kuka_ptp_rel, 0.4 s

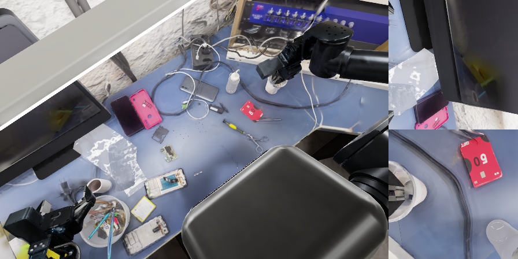R joints 14 -78 14 -111 7 32 62, 317 -472 81, 0 -1 -100, 98 -18 0, 7. L joints 24 15 27 -153 6 74 -37, 360 318 222, 79 -24 -57, -28 -96 2, 107. Camera 162 33 853, 22 -15 -96, -58 -82 0

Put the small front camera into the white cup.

R: PTP_REL {A1 -2.01, A2 2.32, A3 2.26, A4 1.80, A5 2.22, A6 -0.78, A7 0.41}
R: GRIP(0.0)
